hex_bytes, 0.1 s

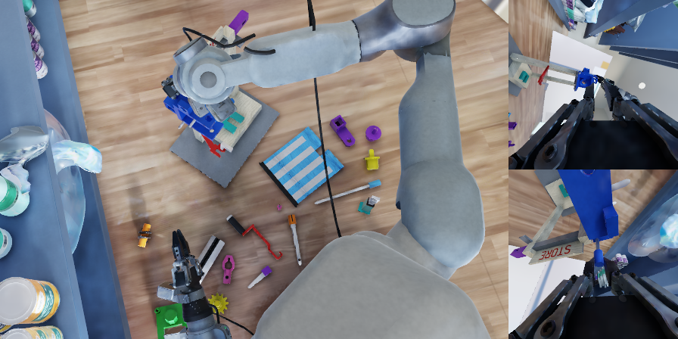R -179 991 488, -36 85 39, -75 -1 -66, 17. L -173 1110 163, -26 -24 94, -30 -90 -31, 18. Camera 1433, 0 96 27, 100 0 0

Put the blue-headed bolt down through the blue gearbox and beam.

81280D7F8815800815FFF800800800800800800D2A
